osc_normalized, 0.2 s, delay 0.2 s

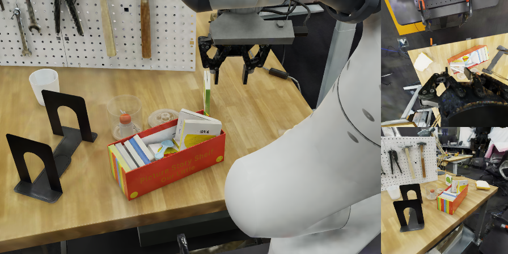R 413 -8 294, 4 3 -100, 17 99 3, 55. Camera -344 255 869, 73 -17 -66, -23 -97 0

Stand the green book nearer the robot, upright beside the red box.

[0.163, -0.015, -0.087, -0.004, 0.002, -0.010, -0.24]
